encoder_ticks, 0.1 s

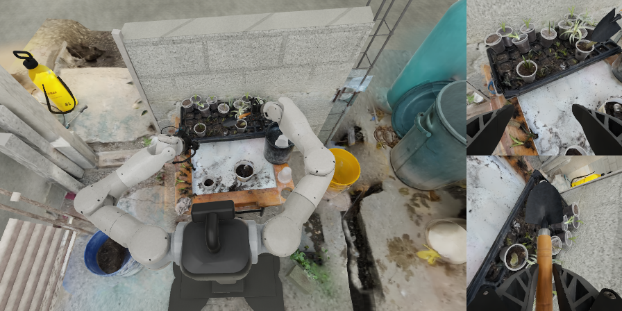R joints 13 -47 -21 -62 20 -22 40, 644 -177 322, 48 52 -70, 63 35 69, 17. L joints 6 -35 -10 -112 -121 45 47, 512 110 320, 60 -29 -74, -42 -91 1, 69. Camera -151 -49 1328, 49 -3 -87, -8 -100 -1
2190,1509,1813,1340,2274,1799,2501,17,2112,1653,1931,770,672,2554,2585,69

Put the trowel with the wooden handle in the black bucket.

2221,1501,1811,1410,2147,1721,2594,2,2112,1653,1931,770,672,2554,2585,70
